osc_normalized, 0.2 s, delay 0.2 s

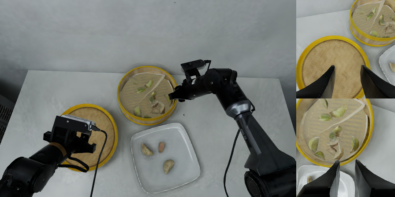R 462 -101 157, 25 35 -90, 41 -88 -23, 24. L 306 209 204, 62 -14 -77, -23 -97 -2, 39. Camera 149 0 777, 43 1 -90, 2 -100 -1

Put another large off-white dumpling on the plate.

[0.013, 0.055, -0.072, -0.002, 0.013, 0.013, 0.53, 0.000, 0.000, 0.000, -0.001, -0.003, -0.007, 0.23]
